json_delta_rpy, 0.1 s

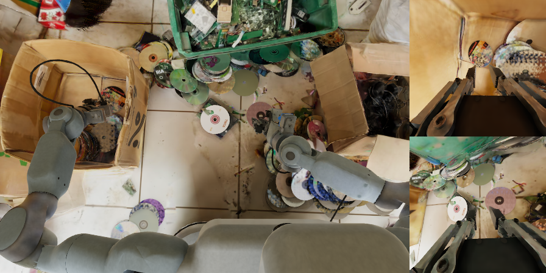R 424 -57 128, 52 25 -81, 1 -96 -29, 28. L 470 531 139, 43 -3 -90, -90 -14 -42, 29. Camera 136 131 1347, 18 1 -98, 0 -100 -1

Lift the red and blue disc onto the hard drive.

{"right": {"position": {"x": 3.2, "y": -5.9, "z": -2.1}, "rotation": {"roll": -0.6, "pitch": 0.1, "yaw": 0.3}, "grip": 0.27}, "left": {"position": {"x": -0.6, "y": -4.0, "z": 32.6}, "rotation": {"roll": -1.7, "pitch": -2.0, "yaw": 2.9}, "grip": 0.30}}
